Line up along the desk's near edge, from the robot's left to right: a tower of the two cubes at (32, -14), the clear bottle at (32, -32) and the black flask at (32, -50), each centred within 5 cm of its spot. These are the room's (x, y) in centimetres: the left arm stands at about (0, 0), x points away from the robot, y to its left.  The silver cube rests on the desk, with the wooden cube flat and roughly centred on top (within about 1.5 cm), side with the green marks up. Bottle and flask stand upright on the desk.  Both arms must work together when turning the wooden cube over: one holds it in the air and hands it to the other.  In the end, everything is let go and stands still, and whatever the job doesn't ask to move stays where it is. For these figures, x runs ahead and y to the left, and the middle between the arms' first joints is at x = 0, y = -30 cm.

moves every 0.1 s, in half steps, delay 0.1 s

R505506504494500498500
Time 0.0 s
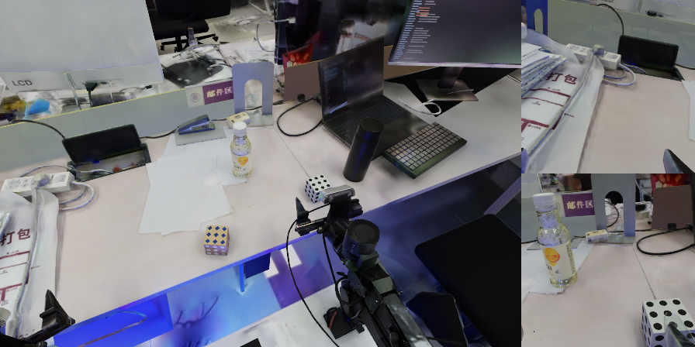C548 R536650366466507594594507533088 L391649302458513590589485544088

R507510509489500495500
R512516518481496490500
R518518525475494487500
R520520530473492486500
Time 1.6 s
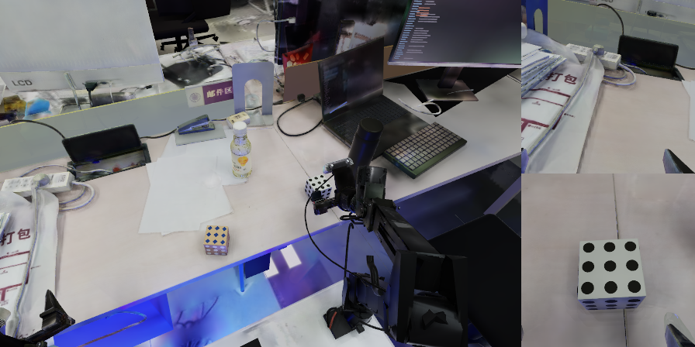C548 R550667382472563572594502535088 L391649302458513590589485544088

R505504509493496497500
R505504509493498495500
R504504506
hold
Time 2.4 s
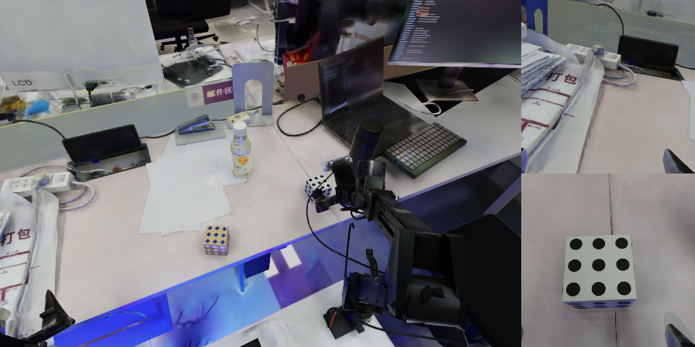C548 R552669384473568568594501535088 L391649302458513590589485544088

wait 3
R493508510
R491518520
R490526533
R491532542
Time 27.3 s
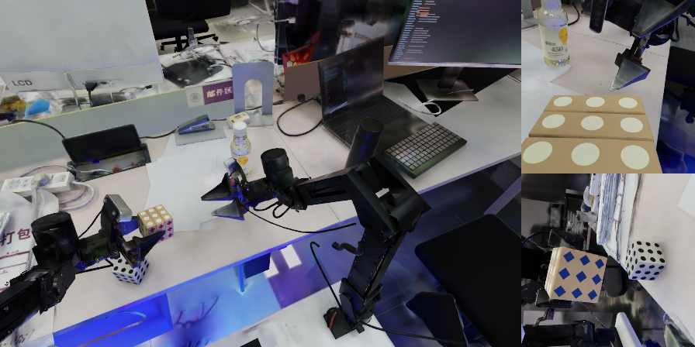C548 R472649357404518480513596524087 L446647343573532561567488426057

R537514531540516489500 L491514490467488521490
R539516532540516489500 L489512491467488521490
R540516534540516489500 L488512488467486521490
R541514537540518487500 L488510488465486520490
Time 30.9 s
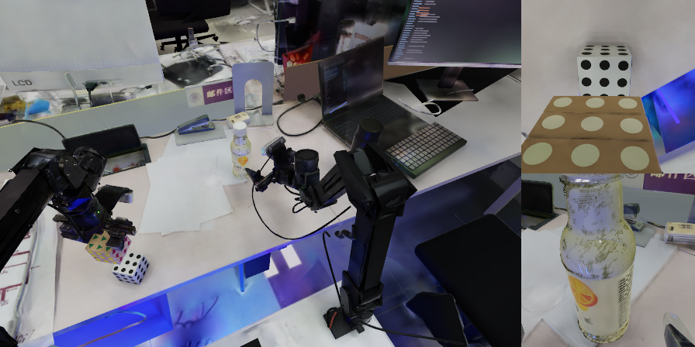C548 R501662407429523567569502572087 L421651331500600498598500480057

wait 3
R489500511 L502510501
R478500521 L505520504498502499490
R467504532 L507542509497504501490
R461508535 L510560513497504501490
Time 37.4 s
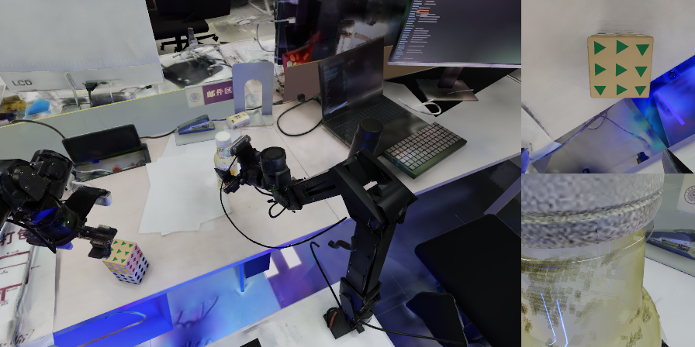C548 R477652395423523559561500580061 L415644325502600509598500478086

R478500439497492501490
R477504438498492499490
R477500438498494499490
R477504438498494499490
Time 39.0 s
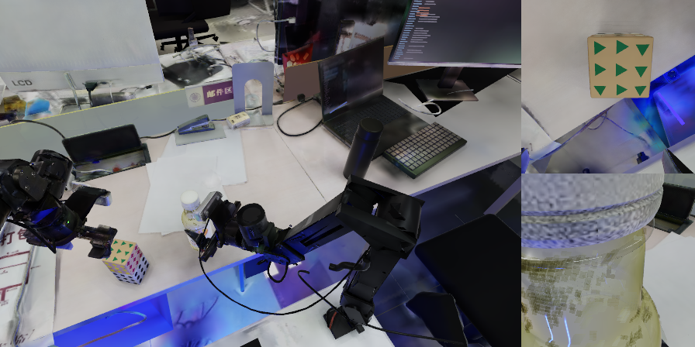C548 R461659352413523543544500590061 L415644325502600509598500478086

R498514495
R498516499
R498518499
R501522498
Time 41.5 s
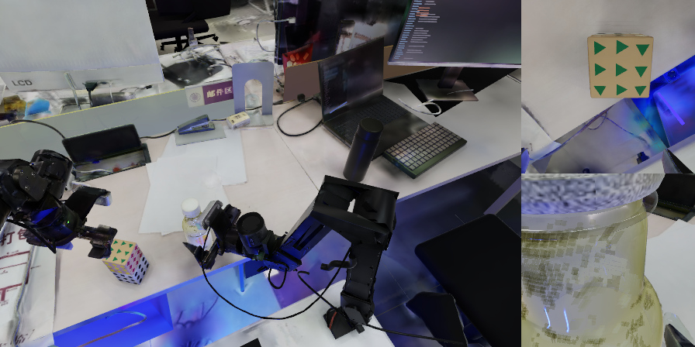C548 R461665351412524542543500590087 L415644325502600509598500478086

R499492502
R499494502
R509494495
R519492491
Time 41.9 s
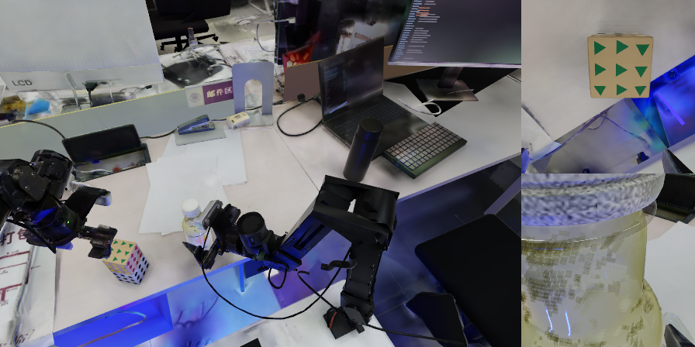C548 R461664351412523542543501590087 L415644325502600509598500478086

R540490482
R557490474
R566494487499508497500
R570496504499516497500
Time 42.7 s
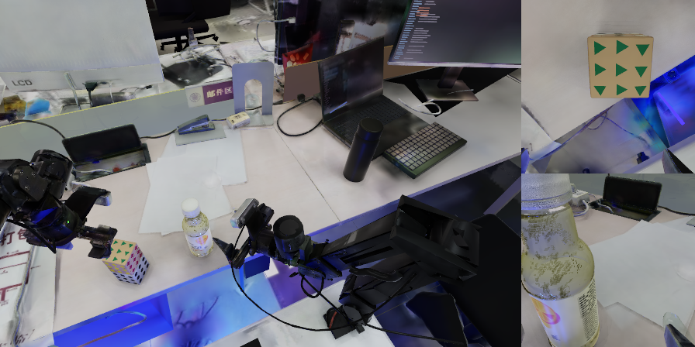C548 R482658351418521553554501584087 L415644325502600509598500478086

R568504535495526496500
R568506534495526496500
R568508534496526494500
R568508535496526494500
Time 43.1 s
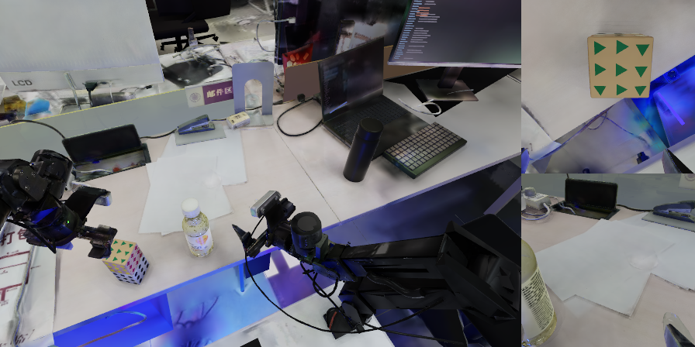C548 R495657357428521566567501574087 L415644325502600509598500478086

R568506535495526496500
R568506534493526495500
R566506533493524495500
R565506532495522496500
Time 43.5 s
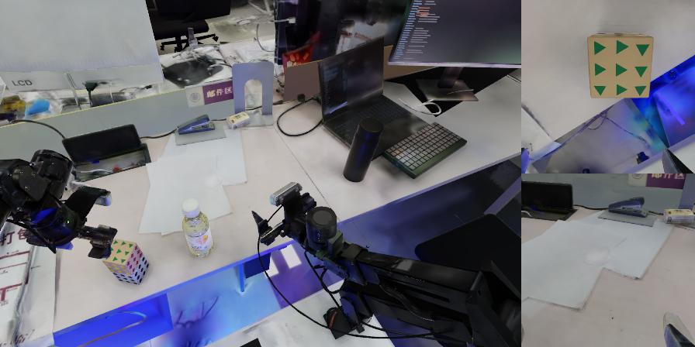C548 R509655364441522577580501561087 L415644325502600509598500478086

R563502531497522497500
R563498531497522497500
R564498529495522496500
R564496529497522497500
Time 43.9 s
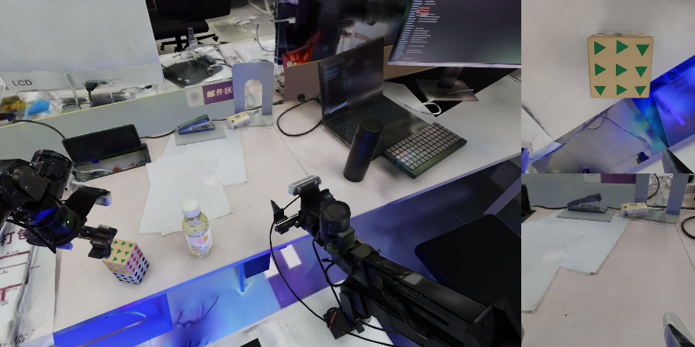C548 R522655371454524586588502547087 L415644325502600509598500478086

R564496529497522497500
R564494528497522497500
R563490525497522497500
R564492523497522497500
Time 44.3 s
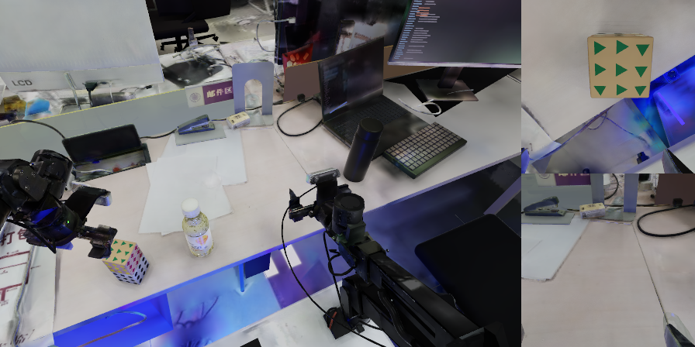C548 R535653377469525592595502531087 L415644325502600509598500478086

R567492522499522497500
R567492522499522497500
R567490522497524497500
R566488524499524497500
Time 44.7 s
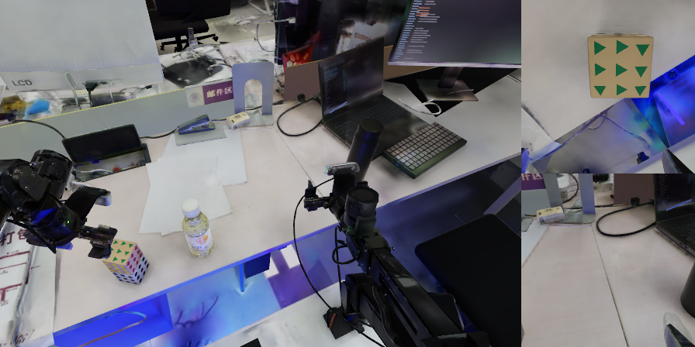C548 R548651381485526595599502515087 L415644325502600509598500478086

R567488526498524499500
R566488528498522499500
R564482534501520498500
R560482539501520498500
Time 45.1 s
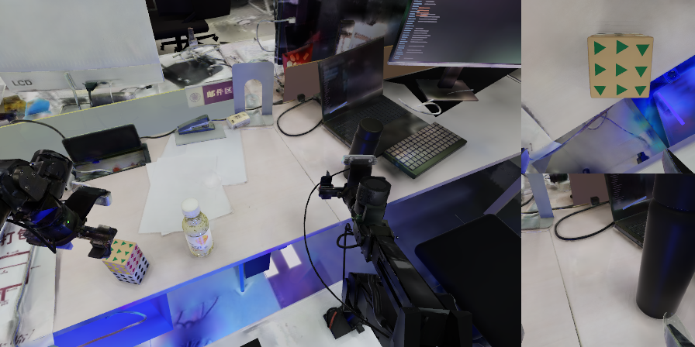C548 R561650386501528596600502499087 L415644325502600509598500478086

R553484540502518496500
R545486537502516496500
R539488532501514498500
R524490519503510499500
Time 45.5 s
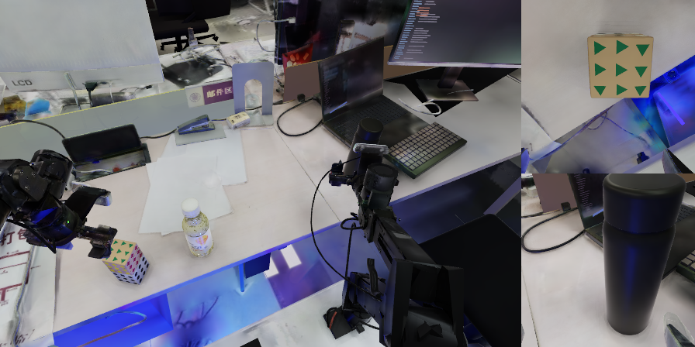C548 R570649392510529595599501489087 L415644325502600509598500478086

R519492517503508499500
R518494519501506498500
R518494519501506498500
R517494516501506498500
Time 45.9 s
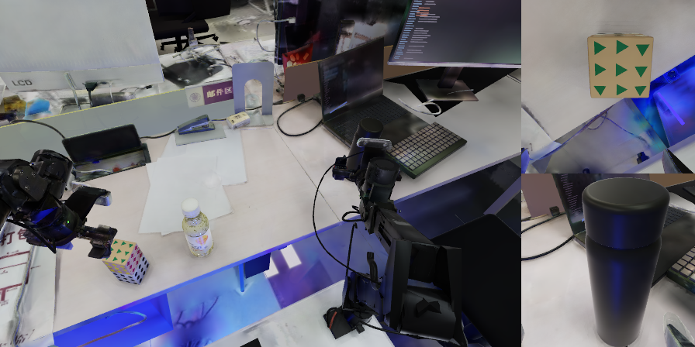C548 R574648396515528595599501485087 L415644325502600509598500478086

R516494513501506498500
R514494513501506498500
R514494513500506500500
R514494513
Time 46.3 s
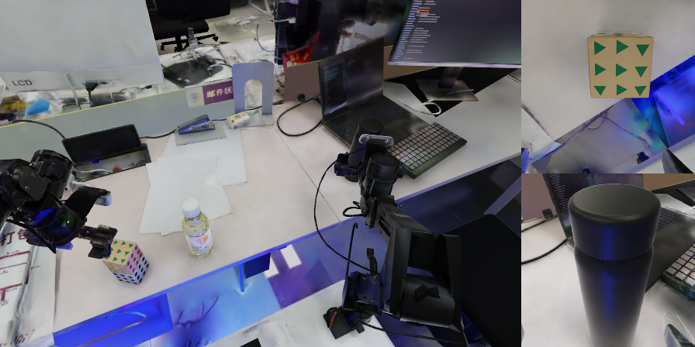C548 R576647399517528594598500482087 L415644325502600509598500478086

R509496508
R507500503
R506500502
R504498502
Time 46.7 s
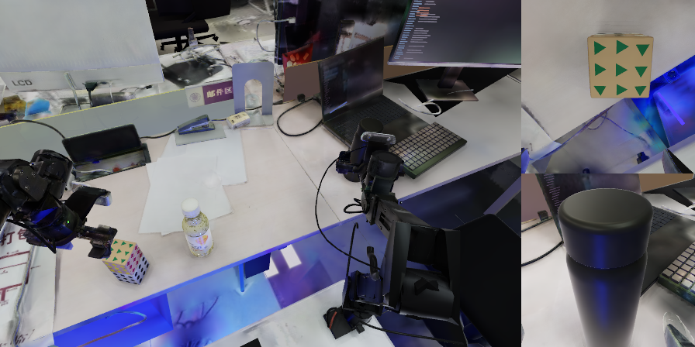C548 R577647400519529594598501480087 L415644325502600509598500478086

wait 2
R507500518
R512504533
R517506546
R518506554
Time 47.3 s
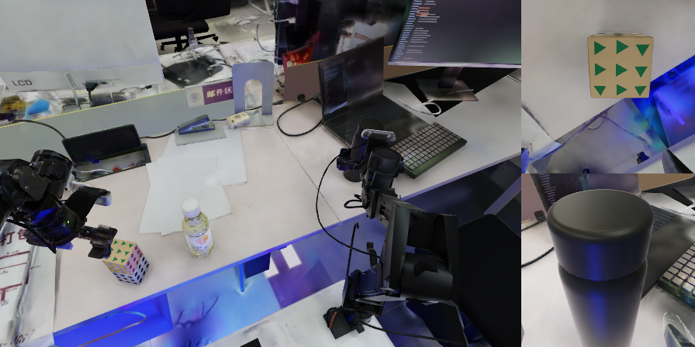C548 R579648404519529594598501480087 L415644325502600509598500478086

R514506554
R511508550
R510508548
R510508548
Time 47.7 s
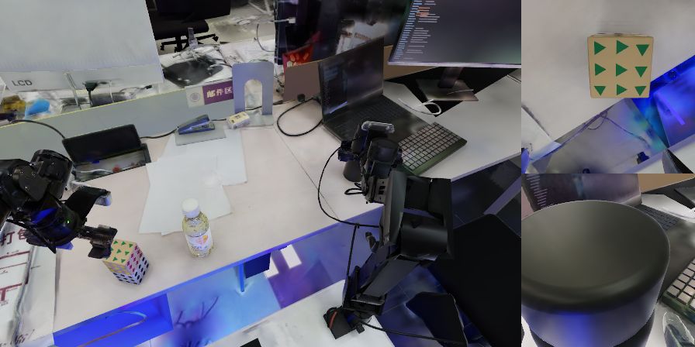C548 R582650414519529594598501479087 L415644325502600509598500478086

R504504530
R500500511503500499460
R497498501503500499460
R500500500501500498460
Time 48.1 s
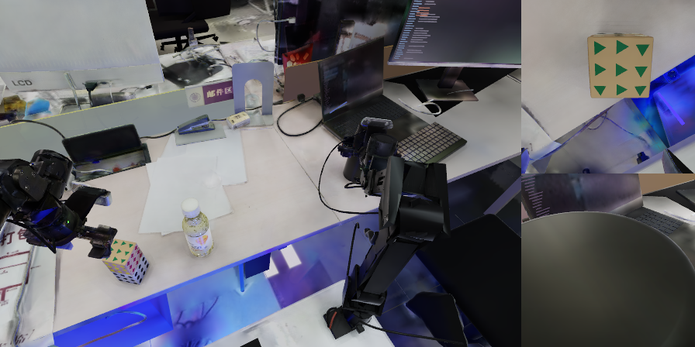C548 R583651419519529594598501480072 L415644325502600509598500478086

R500500500500500500460
R500500500500500500460
R500500500500500500460
R500488500
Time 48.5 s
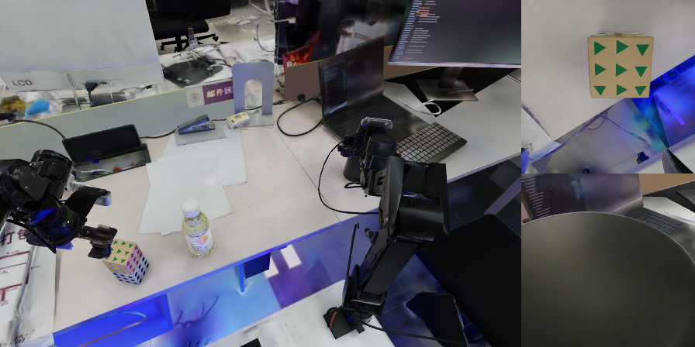C548 R583651419519528594598501480071 L415644325502600509598500478086

R500478500
R500452500
R500424500
R501432503508500497490
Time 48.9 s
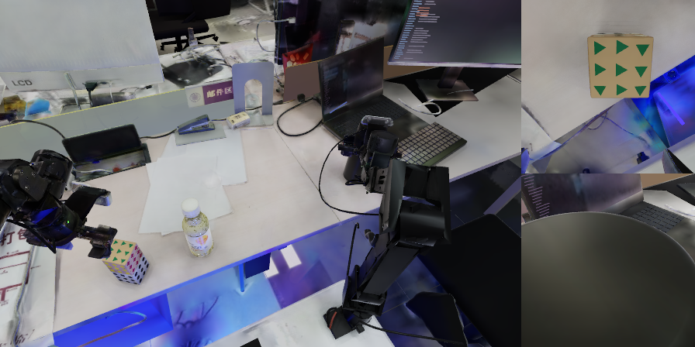C548 R583649418519532593598501479071 L415644325502600509598500478086

R502456505508500497490
R501480503
R501480503
R502474505508500497490
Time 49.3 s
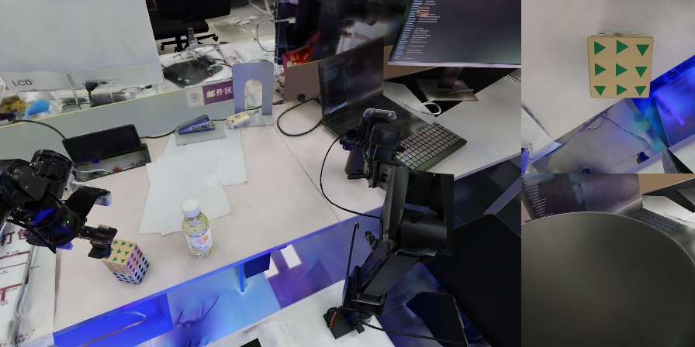C548 R583645418519532593598501480071 L415644325502600509598500478086

R502472505510500498490
R502474505508500497490
R500480504507500499490
R499490502
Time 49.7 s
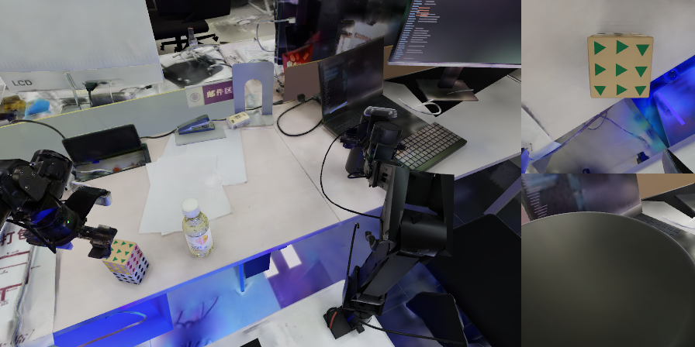C548 R583643419519530593598500480071 L415644325502600509598500478086

hold
hold
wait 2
R490500493500498500490
R480500487500494500490
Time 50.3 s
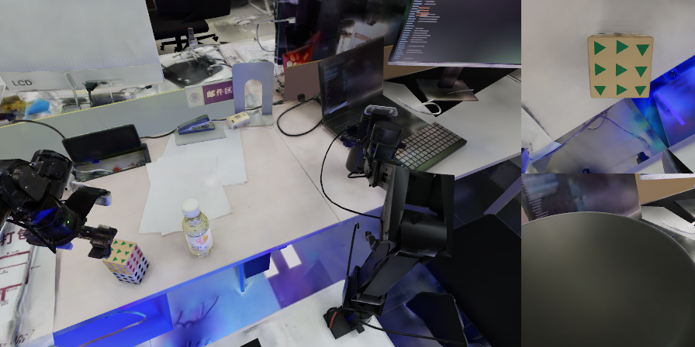C548 R583641419520528594598500480071 L415644325502600509598500478086

R457500477498488499490
R440502468497482501490
R429504463497478501490
R429508463496476500490
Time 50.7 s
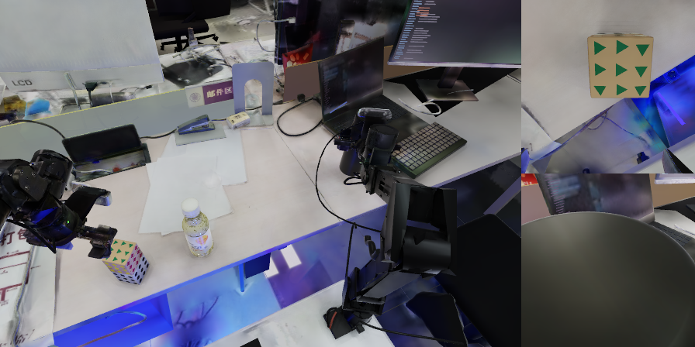C548 R575639414513527596599501487071 L415644325502600509598500478086

R431510464496478500490
R431510462496478500490
R431510462496478500490
R431508462496478500490
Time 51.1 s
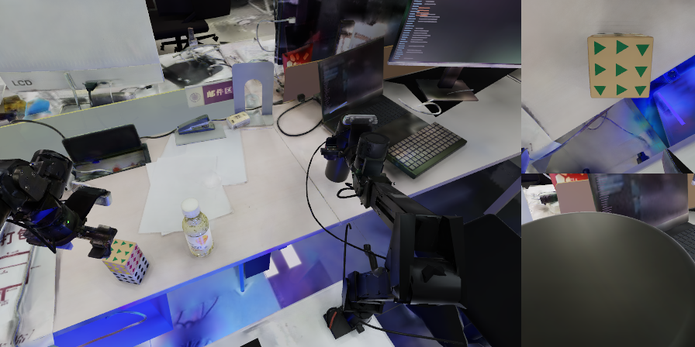C548 R563639408501526596600501499071 L415644325502600509598500478086

R431508462494478499490
R432508460494478499490
R434510461494478499490
R434512461494478499490
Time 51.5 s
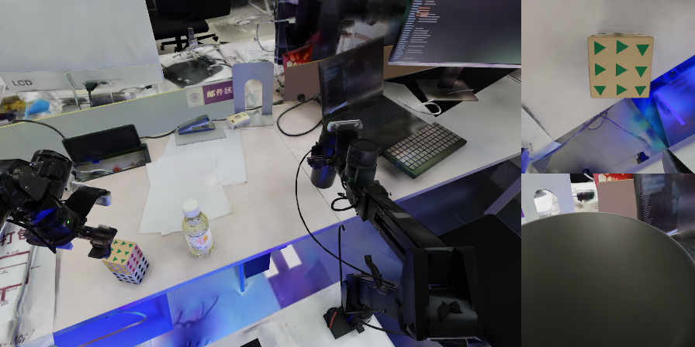C548 R550637401488526596599501512071 L415644325502600509598500478086

R433512458494478499490
R433512458496478498490
R437514458496478498490
R439514459494480498490
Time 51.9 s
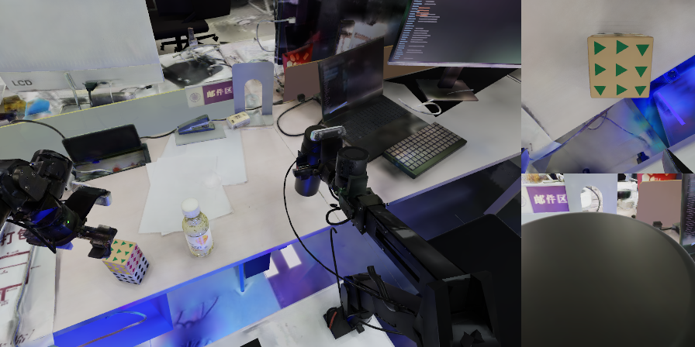C548 R536636392472526592596501529071 L415644325502600509598500478086

R439514459494480498490
R439516459494478498490
R440520457494478498490
R440522457494478498490
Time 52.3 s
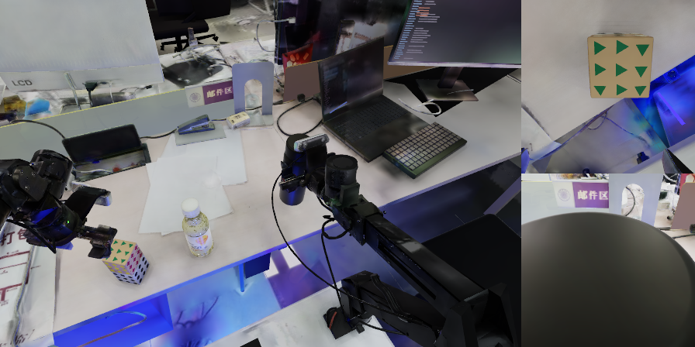C548 R525636385460526588591500541071 L415644325502600509598500478086

R440524457494478498490
R442526458494480498490
R445530461496480498490
R451532466496484498490
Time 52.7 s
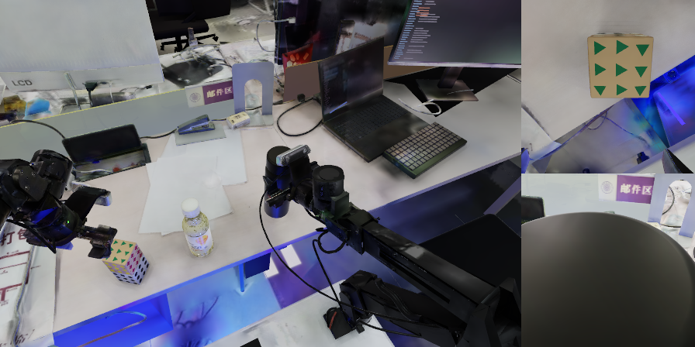C548 R511640375446527580583500556071 L415644325502600509598500478086

R466524477497488501490
R478524486497492501490
R482528490
R483530488498494499490
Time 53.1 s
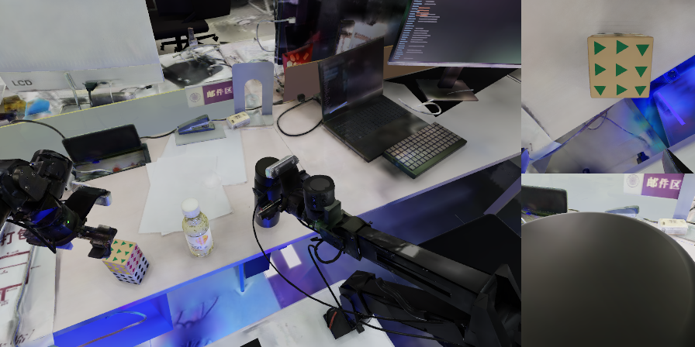C548 R506643371440528575578500562071 L415644325502600509598500478086

R489526491
R492516494
R494516498
R497518501
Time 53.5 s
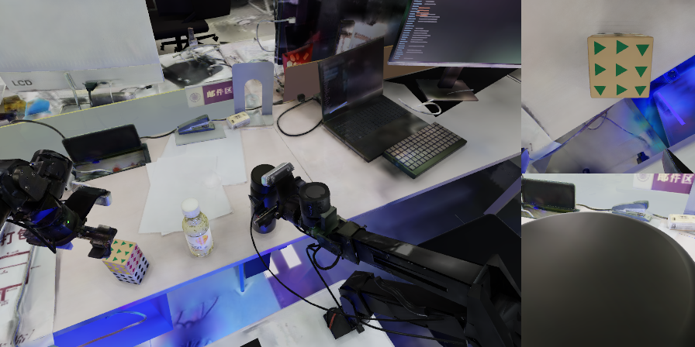C548 R503647369438528573576500565071 L415644325502600509598500478086

R499522502
R500522500
R500518500
R498512499
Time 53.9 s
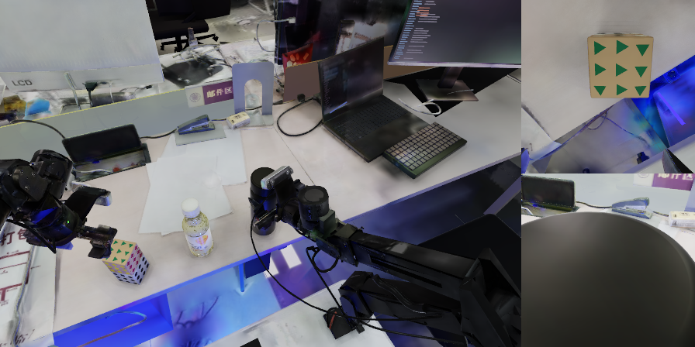C548 R503650369438528573576500564071 L415644325502600509598500478086

R500508500
R500508500
R500508500
R500508500
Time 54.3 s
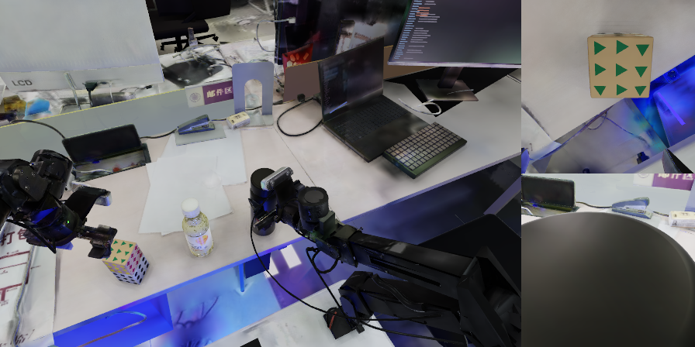C548 R503651369438528574576500564071 L415644325502600509598500478086

R500508500
R500506500
hold
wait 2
R500502500500498500517
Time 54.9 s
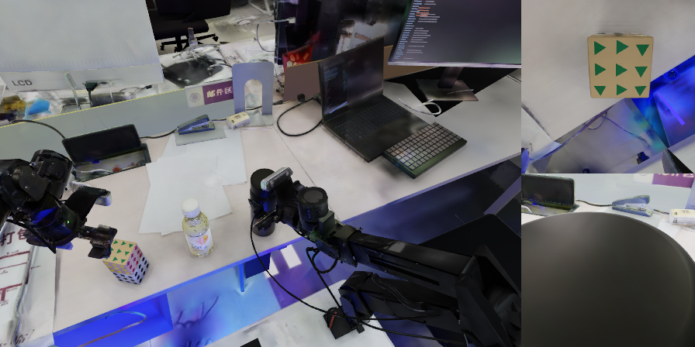C548 R503651369438528573577500564071 L415644325502600509598500478086

R500502500500498500517
R498502499500498500514
R500516496495498496500
R502516496495498496500
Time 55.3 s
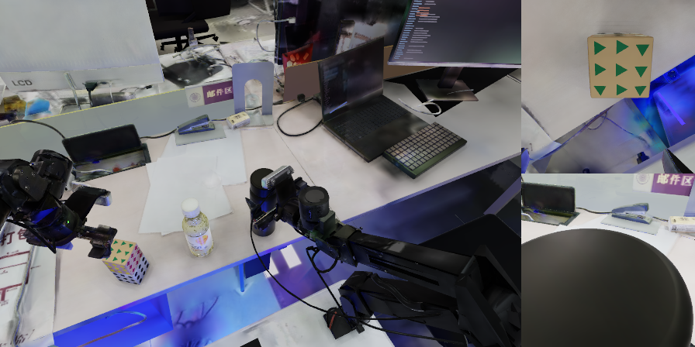C548 R503649369438525574577500564087 L415644325502600509598500478086

R502514496495500496500
R501510498
R508502492
R512496488
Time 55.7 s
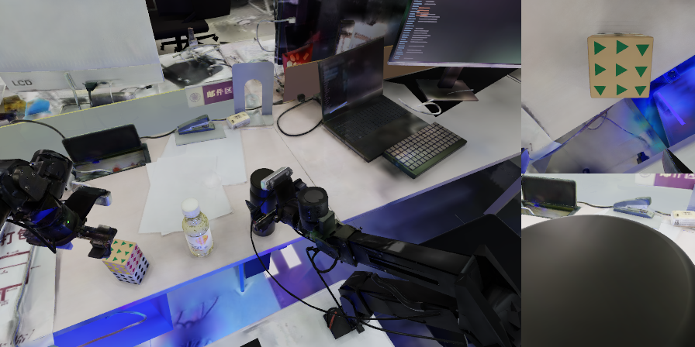C548 R503651369437527573576500565087 L415644325502600509598500478086

R524490475
R533488464
R534488462
R529496467
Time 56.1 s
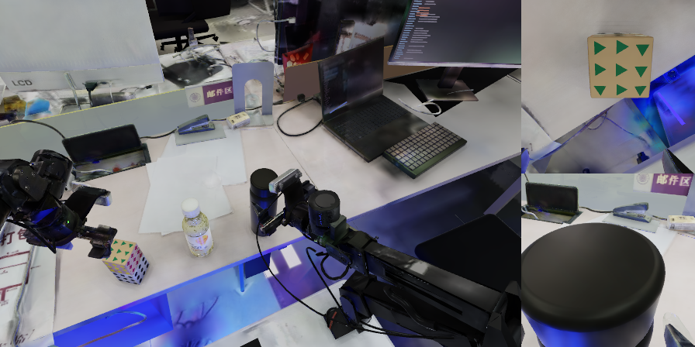C548 R507646364437525573576500565087 L415644325502600509598500478086

R524500473
R515500485
R511496489
R511492489
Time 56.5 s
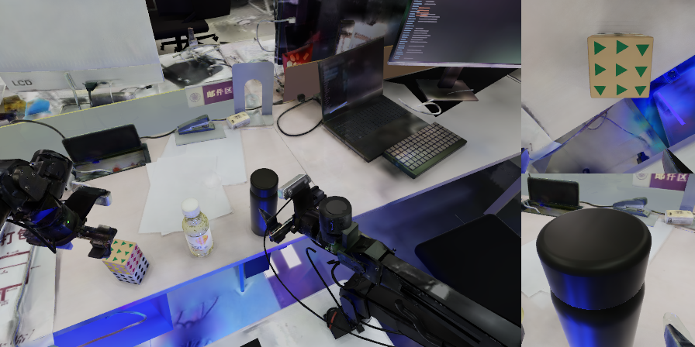C548 R511646359437527573576500565087 L415644325502600509598500478086

R512490488
R511492489
R511492489
R511492489
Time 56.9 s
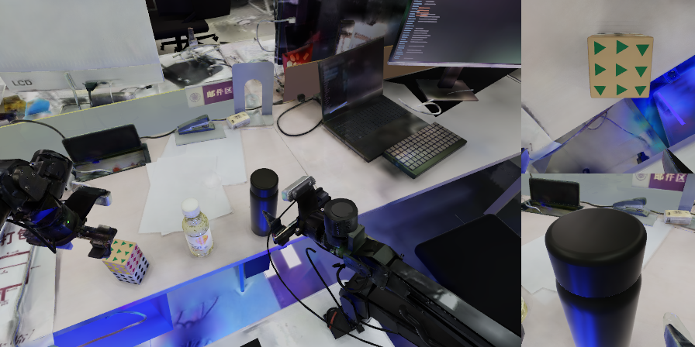C548 R513645357437527573576500565087 L415644325502600509598500478086

R510492491
R506496496
R503496499
R502496501
